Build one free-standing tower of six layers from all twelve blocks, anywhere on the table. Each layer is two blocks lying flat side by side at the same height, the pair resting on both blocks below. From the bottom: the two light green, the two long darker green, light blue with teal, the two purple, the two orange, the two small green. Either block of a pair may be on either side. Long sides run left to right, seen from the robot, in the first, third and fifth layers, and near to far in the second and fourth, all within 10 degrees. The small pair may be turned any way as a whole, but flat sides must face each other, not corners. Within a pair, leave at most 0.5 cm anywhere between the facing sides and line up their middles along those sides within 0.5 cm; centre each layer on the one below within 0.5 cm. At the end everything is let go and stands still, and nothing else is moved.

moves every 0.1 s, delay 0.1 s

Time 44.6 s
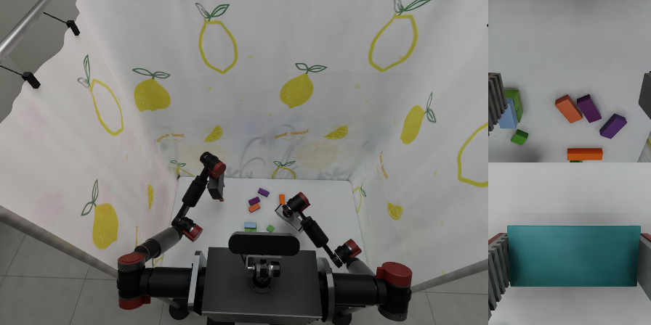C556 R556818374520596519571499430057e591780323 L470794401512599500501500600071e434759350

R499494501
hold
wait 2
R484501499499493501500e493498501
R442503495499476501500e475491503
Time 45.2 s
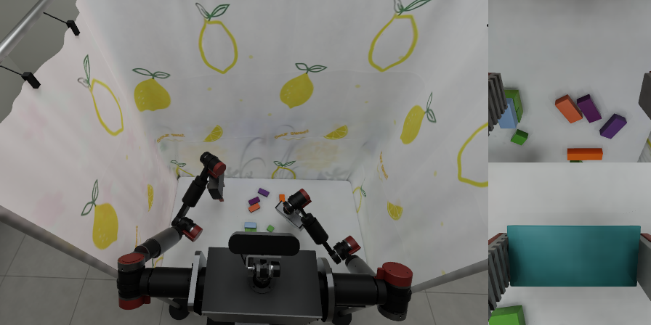C556 R553817374519596520574499433057e586777325 L470794401512599500501500600071e434759350

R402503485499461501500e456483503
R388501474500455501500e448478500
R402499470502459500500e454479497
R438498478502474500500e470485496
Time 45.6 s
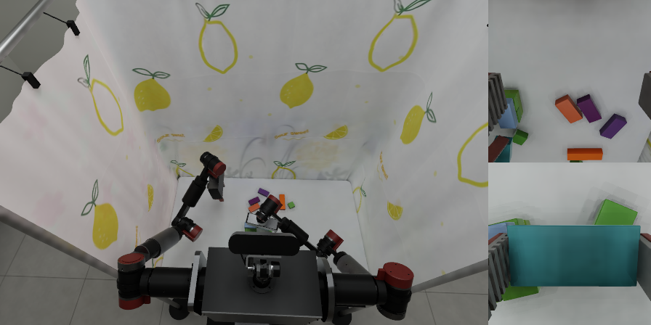C556 R509818366503596527599500489057e572772326 L470794401512599500501500600071e434759350

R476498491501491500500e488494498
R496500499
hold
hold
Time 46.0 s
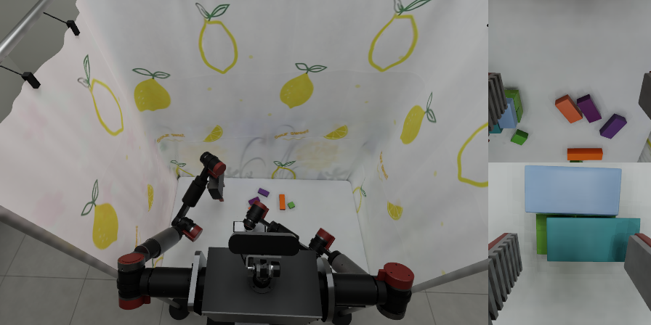C556 R503818364501596527600500497053e566769325 L470794401512599500501500600071e434759350

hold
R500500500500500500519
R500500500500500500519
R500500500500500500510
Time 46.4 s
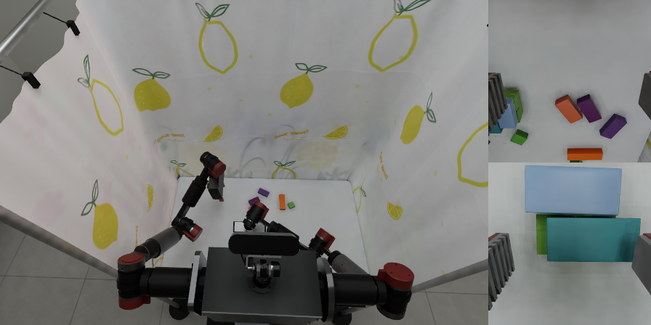C556 R503818364501596527600500497071e566768325 L470794401512599500501500600071e434759350

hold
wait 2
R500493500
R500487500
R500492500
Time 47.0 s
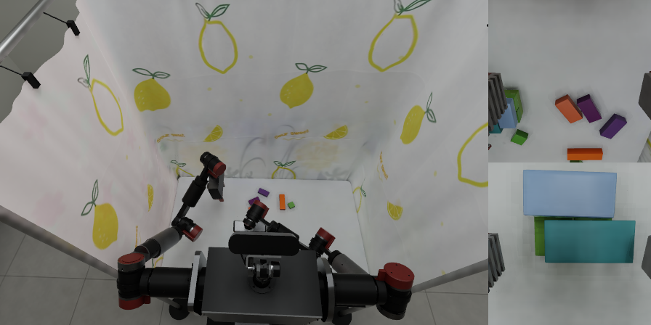C556 R504815365501596528600500497071e566768326 L470794401512599500501500600071e434759350

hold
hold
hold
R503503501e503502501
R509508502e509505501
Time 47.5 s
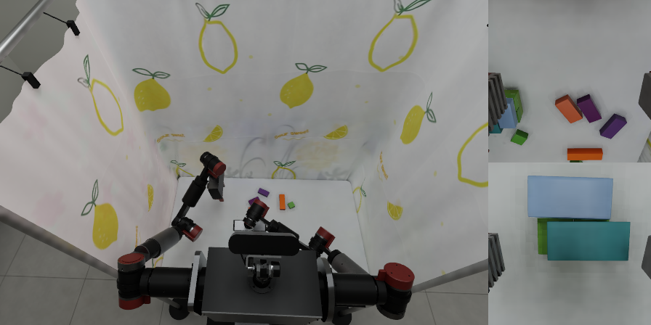C556 R504815365501596528600500497071e567768326 L470794401512599500501500600071e434759350

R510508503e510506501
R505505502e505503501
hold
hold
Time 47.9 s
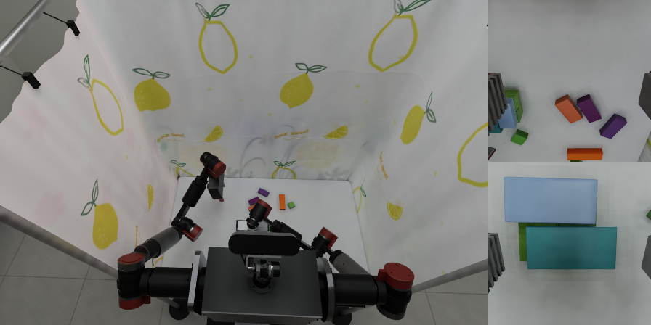C556 R507817366501596528600500497071e569769327 L470794401512599500501500600071e434759350

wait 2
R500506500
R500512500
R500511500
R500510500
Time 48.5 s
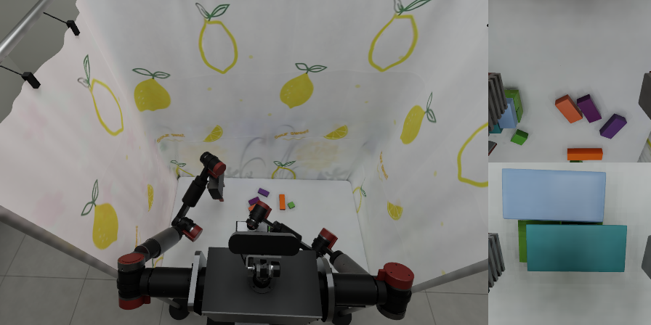C556 R506820365501596528600500498071e569770326 L470794401512599500501500600071e434759350

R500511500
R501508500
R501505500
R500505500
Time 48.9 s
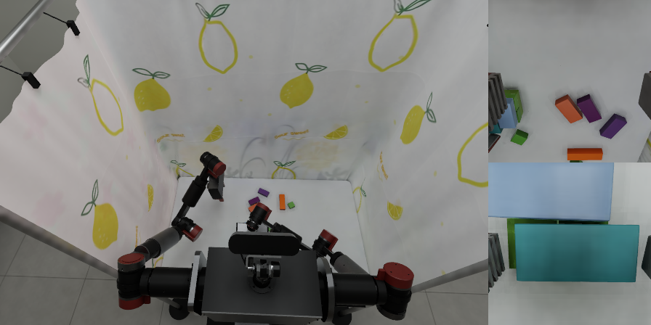C556 R506824365501596528600500498071e570771325 L470794401512599500501500600071e434759350

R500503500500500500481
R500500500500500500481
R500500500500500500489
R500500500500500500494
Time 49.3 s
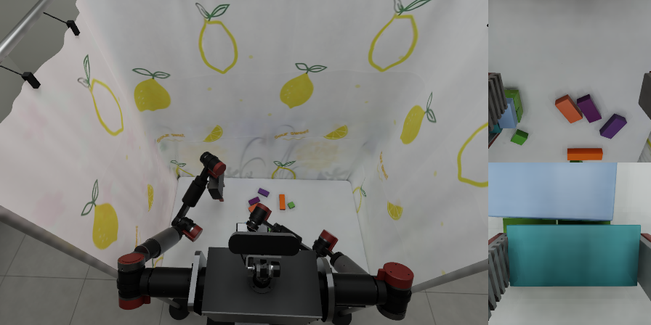C556 R506825365501596527600500498057e570771325 L470794401512599500501500600071e434759350

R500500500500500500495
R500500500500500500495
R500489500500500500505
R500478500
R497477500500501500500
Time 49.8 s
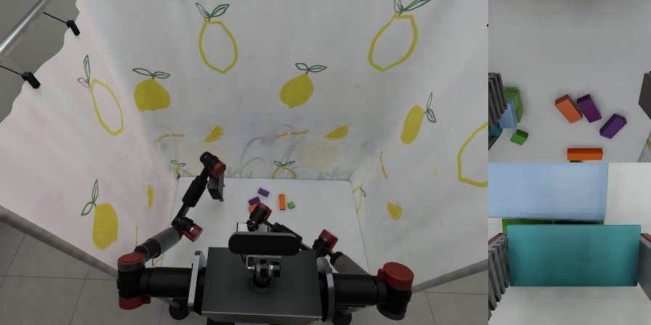C556 R507821366501596528600500497057e569770325 L470794401512599500501500600071e434759350

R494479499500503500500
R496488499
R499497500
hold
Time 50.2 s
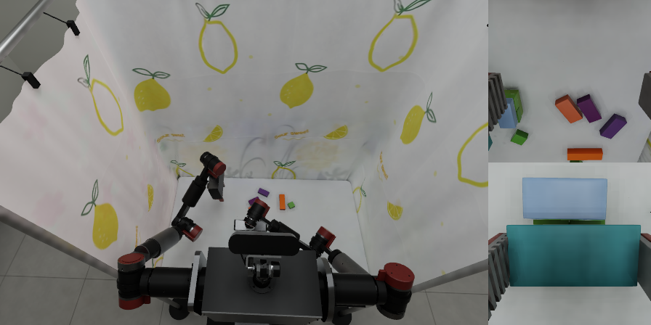C556 R504815365501596528600500495057e567768327 L470794401512599500501500600071e434759350

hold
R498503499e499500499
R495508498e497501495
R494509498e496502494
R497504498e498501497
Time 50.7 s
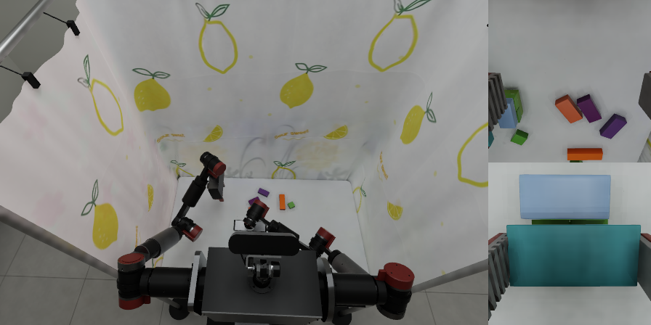C556 R504817365502596527600500494057e566768326 L470794401512599500501500600071e434759350

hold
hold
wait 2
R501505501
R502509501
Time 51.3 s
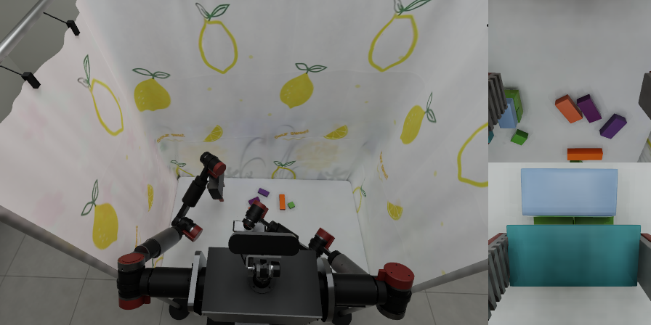C556 R503818364501596527600500495057e566769325 L470794401512599500501500600071e434759350

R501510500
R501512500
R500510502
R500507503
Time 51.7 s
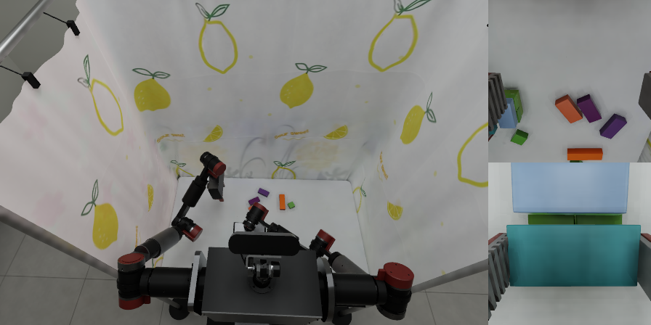C556 R503823365501596527600500495057e567770324 L470794401512599500501500600071e434759350

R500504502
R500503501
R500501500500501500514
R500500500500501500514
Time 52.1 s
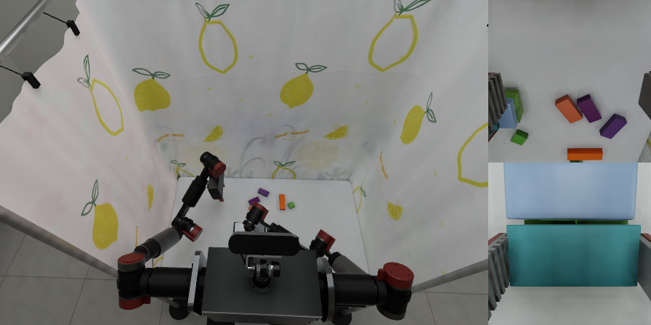C556 R503824365502596528600500494064e567770324 L470794401512599500501500600071e434759350

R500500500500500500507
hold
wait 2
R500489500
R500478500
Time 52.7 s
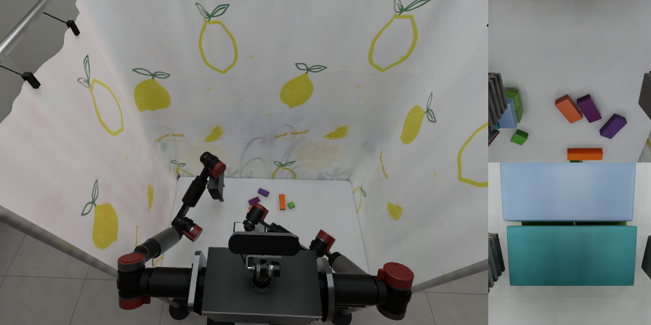C556 R504823365502596527600499494071e567769326 L470794401512599500501500600071e434759350

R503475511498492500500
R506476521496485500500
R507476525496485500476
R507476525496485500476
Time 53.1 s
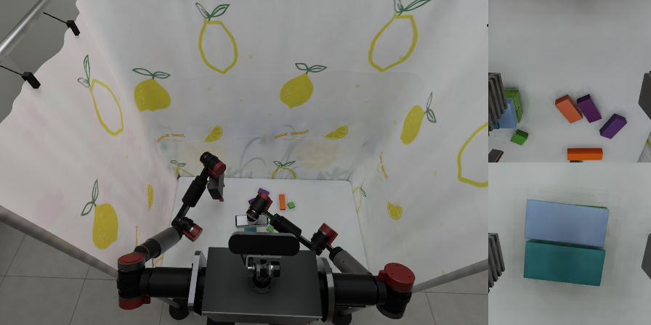C556 R505812372497597523599500512062e569765331 L470794401512599500501500600071e434759350

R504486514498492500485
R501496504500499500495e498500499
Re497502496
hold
